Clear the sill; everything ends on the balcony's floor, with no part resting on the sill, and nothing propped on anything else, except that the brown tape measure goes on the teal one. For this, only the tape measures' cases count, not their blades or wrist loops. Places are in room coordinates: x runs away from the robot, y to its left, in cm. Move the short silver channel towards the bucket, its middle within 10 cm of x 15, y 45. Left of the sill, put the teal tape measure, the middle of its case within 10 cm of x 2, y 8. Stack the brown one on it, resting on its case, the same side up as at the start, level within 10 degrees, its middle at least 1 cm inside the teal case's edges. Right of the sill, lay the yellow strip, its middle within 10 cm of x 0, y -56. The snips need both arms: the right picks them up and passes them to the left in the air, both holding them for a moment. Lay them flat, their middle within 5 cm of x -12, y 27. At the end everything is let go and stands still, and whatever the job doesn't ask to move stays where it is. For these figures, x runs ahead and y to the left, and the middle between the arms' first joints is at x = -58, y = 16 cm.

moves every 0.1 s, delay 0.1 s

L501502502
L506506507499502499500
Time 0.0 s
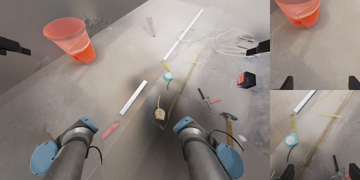C564 R613549316505587550600497495087 L386550319498587549600502501088

L513514514497504498500
L522522522495507496500
L531530529493508496500
L542538533491510496500
L553546535490511497500
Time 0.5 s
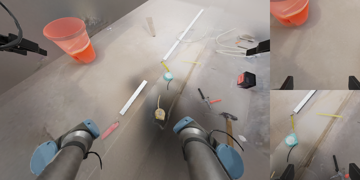C564 R613549316505587550600497495087 L395558328505590543600498493088

L566554534489512497500
L578560530488513498500
L589566523487514500500
L597571513488514502500
L602574501488514504500
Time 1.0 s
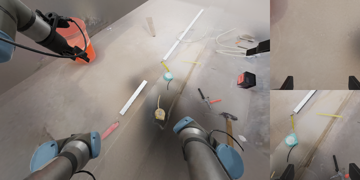C564 R613549316505587550600497495087 L427584341514596525596492474088

L605576488489514505500
L603575477490514506500
L597574466492514507500
L588570458493513507500
L576564454494512507500
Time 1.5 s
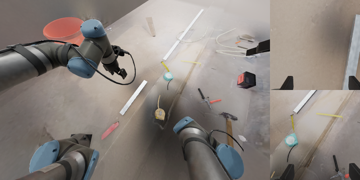C564 R613549316505587550600497495087 L473617333509599507589495455088

L564556454495510507500
L550546459497508506500
L536535466498506505500
L521521479499504503500
L509510490
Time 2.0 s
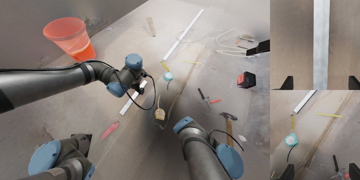C564 R613549316505587550600497495087 L497638315501600500583500444088

L502503498
hold
hold
hold
L499506501500500500478
L498512502500500500478
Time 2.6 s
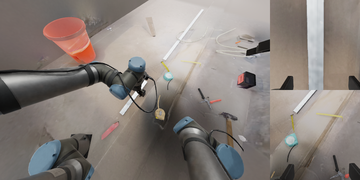C564 R613549316505587550600497495087 L498640314500600500582500443087

L497516502500500500480
L497515502
L497514501
L497513502
L497512501
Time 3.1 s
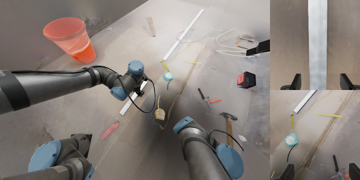C564 R613549316505587550600497495087 L497646315500600500582500443066

L498508501
L499507500
L500507500
L500508500
L499508500
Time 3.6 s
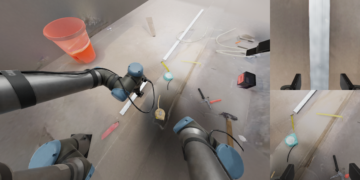C564 R613549316505587550600497495087 L497649315500600500582500443066

L499507500
L499507500
L500506500
L500505500
L500505500
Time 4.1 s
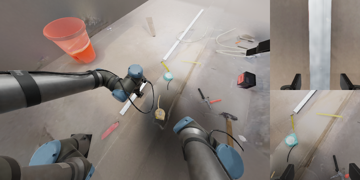C564 R613549316505587550600497495087 L497652315500600500582500443066

L500504500
L500504500
L500504499
L500504499
L499504499
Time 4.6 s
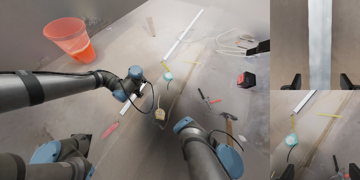C564 R613549316505587550600497495087 L497654315500600500582500443066

L500503500
L500503500
L500503500
L500503500
L500503500
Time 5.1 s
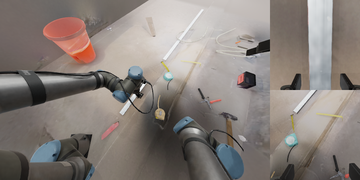C564 R613549316505587550600497495087 L497655315500600500582500443066

L500504500
L500503500
L500503500
hold
hold
